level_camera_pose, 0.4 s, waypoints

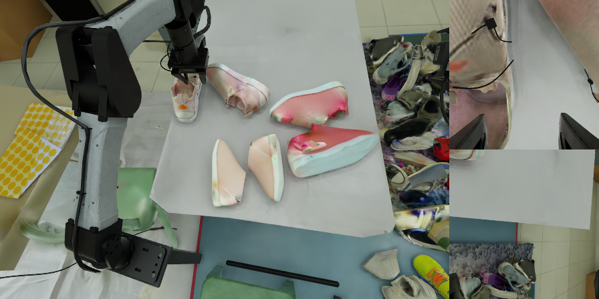R 417 436 412, -38 62 69, 2 -74 67, 95. L -166 510 493, -4 100 2, 99 4 -11, 51. Camera 630, -13 89 44, 99 15 0
R604609353462562569502426567095 L459627373496600502599504489051

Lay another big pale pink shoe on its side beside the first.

R604609353462562569502426567096 L455637378495600499600505492050
